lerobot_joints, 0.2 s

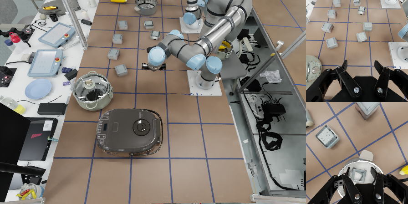R joints 60 -77 106 -120 -89 -90, 534 -529 134, 0 0 -100, 86 -51 0, 72. L joints -47 -87 -105 -99 68 137, 426 452 256, 0 -50 -87, -100 -1 0, 88. Camera 469 1124 1033, -4 -48 -87, -100 0 5
{"right_j1.pos": 59.7, "right_j2.pos": -77.3, "right_j3.pos": 106.1, "right_j4.pos": -120.0, "right_j5.pos": -88.9, "right_j6.pos": -90.1, "right_grip.pos": 82, "left_j1.pos": -47.1, "left_j2.pos": -86.7, "left_j3.pos": -105.0, "left_j4.pos": -99.1, "left_j5.pos": 68.4, "left_j6.pos": 136.6, "left_grip.pos": 100}

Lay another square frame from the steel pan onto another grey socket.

{"right_j1.pos": 48.7, "right_j2.pos": -76.5, "right_j3.pos": 104.4, "right_j4.pos": -118.9, "right_j5.pos": -88.7, "right_j6.pos": -93.6, "right_grip.pos": 83, "left_j1.pos": -47.1, "left_j2.pos": -86.7, "left_j3.pos": -105.0, "left_j4.pos": -99.1, "left_j5.pos": 68.4, "left_j6.pos": 136.6, "left_grip.pos": 100}
